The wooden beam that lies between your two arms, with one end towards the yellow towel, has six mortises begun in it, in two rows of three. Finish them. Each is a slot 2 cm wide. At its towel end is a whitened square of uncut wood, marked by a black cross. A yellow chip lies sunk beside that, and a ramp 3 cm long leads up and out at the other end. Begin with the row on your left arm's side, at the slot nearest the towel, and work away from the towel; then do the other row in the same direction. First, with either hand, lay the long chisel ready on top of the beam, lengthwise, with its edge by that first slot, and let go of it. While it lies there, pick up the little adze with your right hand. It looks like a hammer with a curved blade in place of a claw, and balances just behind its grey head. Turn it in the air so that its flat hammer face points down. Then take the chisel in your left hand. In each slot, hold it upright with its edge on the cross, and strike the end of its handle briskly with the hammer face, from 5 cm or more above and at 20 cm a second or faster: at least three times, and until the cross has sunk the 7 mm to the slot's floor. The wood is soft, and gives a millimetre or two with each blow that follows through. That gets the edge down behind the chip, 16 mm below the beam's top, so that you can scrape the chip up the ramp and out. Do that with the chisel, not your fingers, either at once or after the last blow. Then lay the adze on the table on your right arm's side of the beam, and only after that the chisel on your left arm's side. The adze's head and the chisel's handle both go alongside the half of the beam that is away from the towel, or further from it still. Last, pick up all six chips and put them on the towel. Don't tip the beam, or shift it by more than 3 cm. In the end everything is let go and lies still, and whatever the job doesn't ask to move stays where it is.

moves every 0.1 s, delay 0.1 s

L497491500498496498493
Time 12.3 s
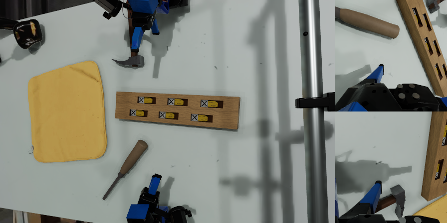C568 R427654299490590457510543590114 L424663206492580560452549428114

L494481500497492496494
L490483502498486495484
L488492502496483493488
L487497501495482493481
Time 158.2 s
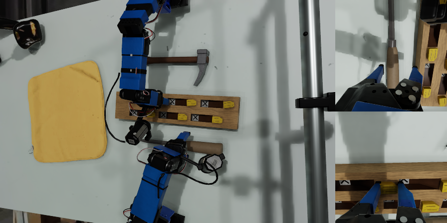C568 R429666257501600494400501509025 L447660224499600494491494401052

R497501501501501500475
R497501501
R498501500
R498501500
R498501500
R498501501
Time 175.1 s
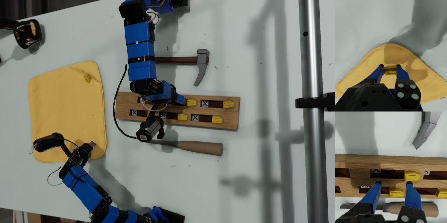C568 R443659257503599485400503499036 L362666222473593525565499576025

R518509498502493500500 L501511500
R511506499502496500500 L500507501
R505507500 L500503501500500499514
R503510499501499500500 L499501501500500500513
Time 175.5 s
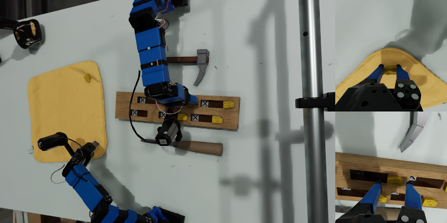C568 R448662256503599487400502492036 L362669222473593524565499576026

R502508499 L500501501500500500511
R501507500 L501502500
R500505499 L501502500
R500507500500500500500
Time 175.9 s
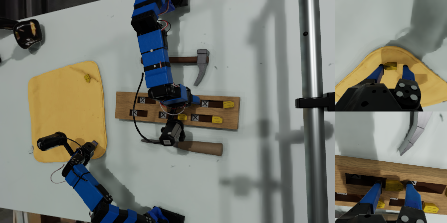C568 R449664256503599487400502492036 L362669223473593525565499576037

R500507501
R503504501501498500487
R505502501501497500487
R504501501500498500467
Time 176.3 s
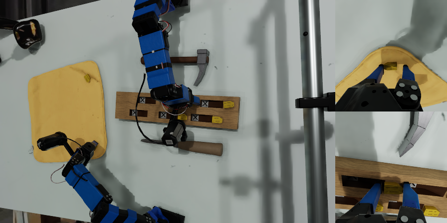C568 R450666256504599488401502490026 L362669223473593525565499576037

R500502501501500500474
R500500500500500500475
R500501500500500500475
R500502501501500500475
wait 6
R495488502498501500490
R491475503495503499490
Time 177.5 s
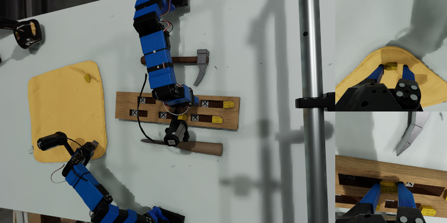C568 R450666257503599490401502490025 L362669223473593525565499576037

R479476504493508499490 L504488501501501501500
R469483503491512499490 L509476501502502502500
R463491507493514499490 L519477503502505502500
R464491508492514500490 L529488503500507500500
